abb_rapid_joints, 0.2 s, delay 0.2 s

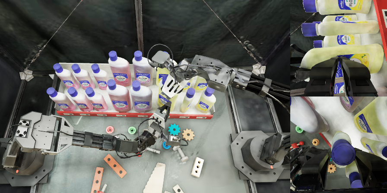R joints -31 0 8 -5 62 9, 227 -106 194, 21 26 -94, 79 -61 1, 43. L joints 0 35 5 111 57 -41, 186 -109 133, 79 -60 -15, -10 10 -99, 0. Camera -140 -20 875, 44 1 -90, -1 -100 -2
T_ROB_R: MoveAbsJ [-30.7,0.4,7.8,-4.9,62.2,9.5], vmax, fine, tool0;
T_ROB_R: g_MoveTo 42.7;
T_ROB_L: MoveAbsJ [0.2,35.2,5.1,111.3,57.0,-41.1], vmax, fine, tool0;
T_ROB_L: g_MoveTo 0.0;

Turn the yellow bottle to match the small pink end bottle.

T_ROB_R: MoveAbsJ [-31.1,0.3,7.9,-2.8,62.2,4.5], vmax, fine, tool0;
T_ROB_R: g_MoveTo 0.0;
T_ROB_L: MoveAbsJ [1.3,35.5,4.3,111.3,56.9,-41.2], vmax, fine, tool0;
